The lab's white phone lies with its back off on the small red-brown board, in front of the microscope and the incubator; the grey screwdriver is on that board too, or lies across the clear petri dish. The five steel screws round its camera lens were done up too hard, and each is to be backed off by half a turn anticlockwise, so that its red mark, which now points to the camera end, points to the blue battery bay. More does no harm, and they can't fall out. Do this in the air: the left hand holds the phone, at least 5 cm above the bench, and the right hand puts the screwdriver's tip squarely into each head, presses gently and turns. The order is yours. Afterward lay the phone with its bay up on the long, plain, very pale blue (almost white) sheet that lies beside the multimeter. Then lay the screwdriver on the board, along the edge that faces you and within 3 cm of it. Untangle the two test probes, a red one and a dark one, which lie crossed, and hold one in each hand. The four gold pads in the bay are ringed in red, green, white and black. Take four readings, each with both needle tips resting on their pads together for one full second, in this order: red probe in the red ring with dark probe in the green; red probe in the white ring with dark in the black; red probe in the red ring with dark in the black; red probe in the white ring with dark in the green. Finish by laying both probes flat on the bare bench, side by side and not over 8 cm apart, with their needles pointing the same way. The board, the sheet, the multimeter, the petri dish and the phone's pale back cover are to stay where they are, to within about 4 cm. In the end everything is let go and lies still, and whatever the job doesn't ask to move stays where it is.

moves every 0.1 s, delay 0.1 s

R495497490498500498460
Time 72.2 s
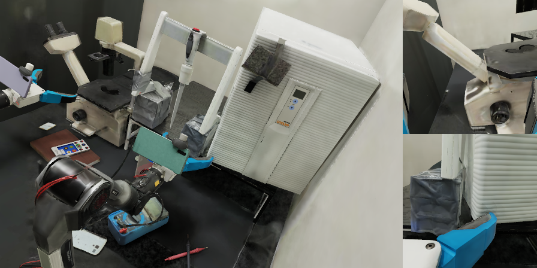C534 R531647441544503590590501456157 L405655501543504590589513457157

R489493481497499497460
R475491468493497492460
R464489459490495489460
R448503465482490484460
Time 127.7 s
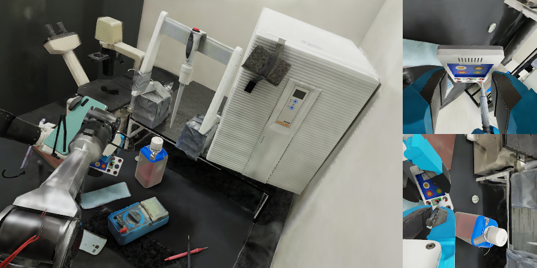C534 R472658421496578562542445572011 L466676428570559540510436576060

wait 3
R500502502
R500504505
R500504506
R500504507
R500502506500496496491 L501498500
R499501504501491492491 L501498500
R499500504501478482491 L501497500
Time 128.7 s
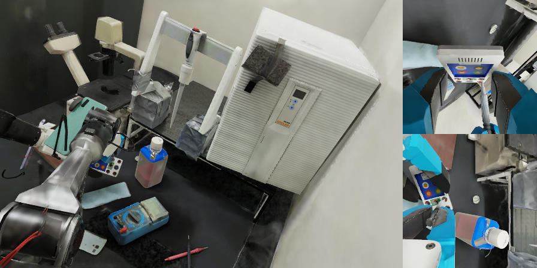C534 R472659422496579562539445574011 L465677429570559540510436576060

R500499504501467473491 L502497499
R499499503502455463491 L502497499
R499499503502448458491 L502497499
R499500503502445455491 L501497499
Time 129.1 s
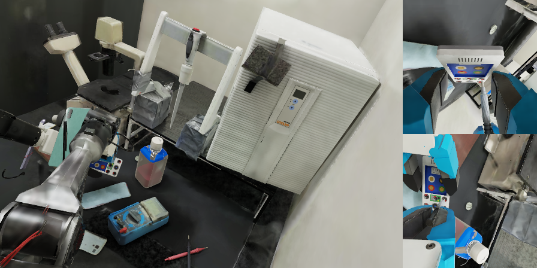C534 R471659422496579561493439579011 L465677429570559540510436576060

R499500502502443454491 L501497499
R499500502502443453491 L501497499
R499500502502443453491 L502497499
R500500501502443453491 L501497499
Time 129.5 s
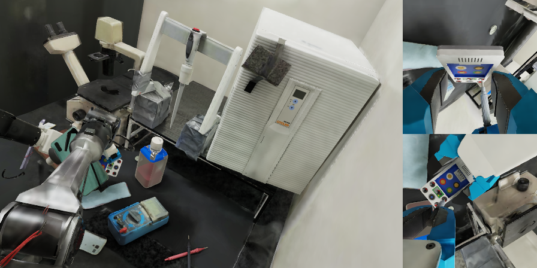C534 R471659423496580559423460550011 L465677429570559540510436576060

R501500501502443453491 L501498499
R501501501502443453491 L501498499
R501501501502443453491 L501498499
R502501501502443453491 L501498499
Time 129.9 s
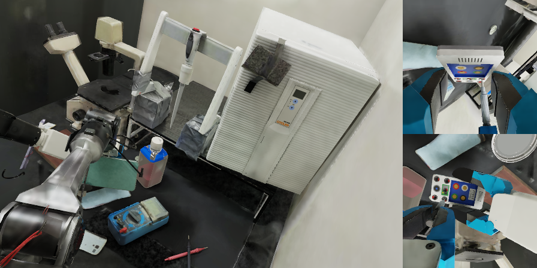C534 R470660422498581559401506489011 L465677429570559540510436576060

R502501501502443453491 L501498499
R502500501502443453491 L501498499
R502500501502443453491 L501498499
R503500502502445454491 L501498500
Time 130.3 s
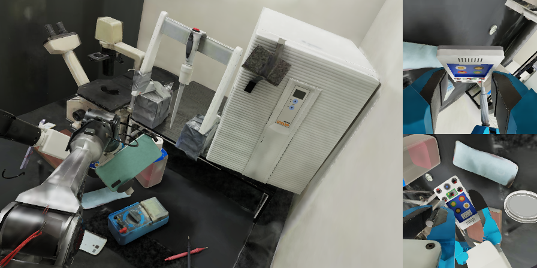C534 R470660422500580560442549435011 L465677429570559540510436576060

R503500502502446456491
R503500502501458465491
R502500502501469474491
R501495498501484487491
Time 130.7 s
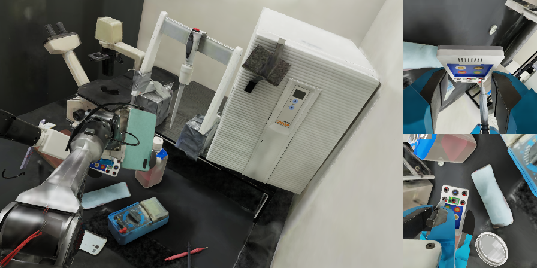C534 R471660421501579561510561421011 L465677429570559540510436576060

R502490495501493493491
R501486492500502501491
R501483489500509507491
R502486492500526522491 L499502502
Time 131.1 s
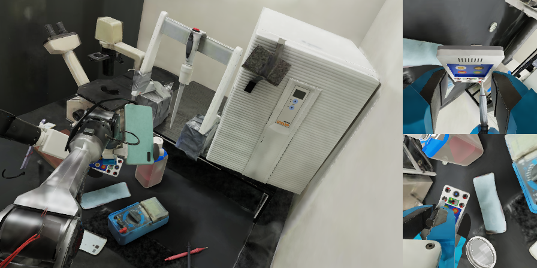C534 R471659420501579561521560422011 L466676428571559540510436576060

R503490497501542535491 L498504502
R503491501502553543491 L497505502
R504490504503557546491 L496506502
R505491504502558547491 L496506502
